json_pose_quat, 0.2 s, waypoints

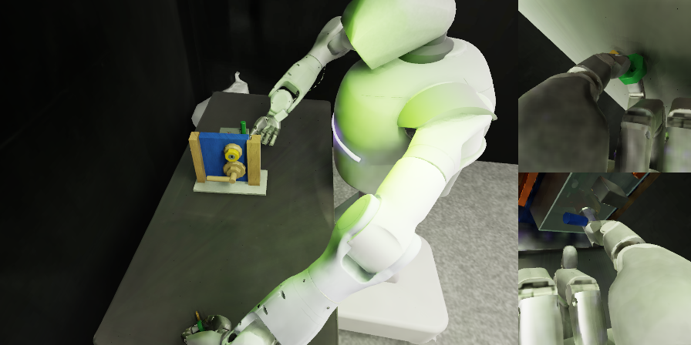R 443 -130 85, 44 90 -6, 15 -1 99, 22, tips -49 -75 197, -46 -103 196, -29 -73 101, -9 -76 96, 11 -84 87. L 525 482 19, 28 -59 -76, 74 64 -23, 5, tips -38 90 189, -41 105 191, -23 80 98, -2 81 92, 15 86 84. Camera 364 727 826, 4 -70 -72, -100 -5 0
{"right": {"position": [0.443, -0.130, 0.085], "rotation": [0.108, 0.212, 0.696, 0.677], "gripper": 0.022, "thumb": [-0.049, -0.075, 0.197], "index": [-0.046, -0.103, 0.196], "middle": [-0.029, -0.073, 0.101], "ring": [-0.009, -0.076, 0.096], "little": [0.011, -0.084, 0.087]}, "left": {"position": [0.525, 0.482, 0.019], "rotation": [0.256, 0.354, 0.868, -0.237], "gripper": 0.005, "thumb": [-0.038, 0.090, 0.189], "index": [-0.041, 0.105, 0.191], "middle": [-0.023, 0.080, 0.098], "ring": [-0.002, 0.081, 0.092], "little": [0.015, 0.086, 0.084]}}

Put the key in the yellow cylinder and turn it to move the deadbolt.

{"right": {"position": [0.443, -0.129, 0.086], "rotation": [0.104, 0.215, 0.698, 0.675], "gripper": 0.024, "thumb": [-0.049, -0.076, 0.197], "index": [-0.046, -0.102, 0.195]}, "left": {"position": [0.525, 0.482, 0.030], "rotation": [0.256, 0.352, 0.869, -0.236], "gripper": 0.000}}
